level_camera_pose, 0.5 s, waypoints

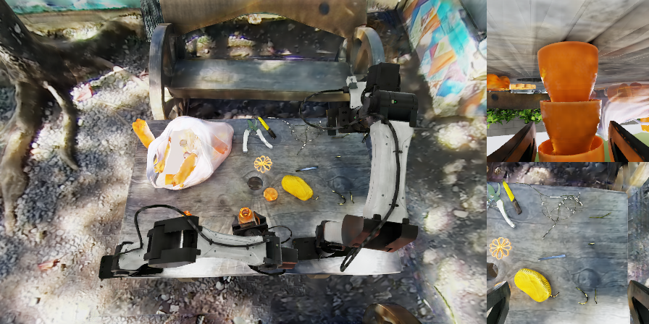R 280 628 456, -2 88 48, 100 -2 7, 98. L 0 872 262, -20 55 81, -97 -2 -23, 59. Camera 937, -1 88 47, 100 1 0
R570657364498588548600498507098 L500718315480555581403498477059

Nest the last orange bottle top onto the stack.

L492711301472576559406491466059
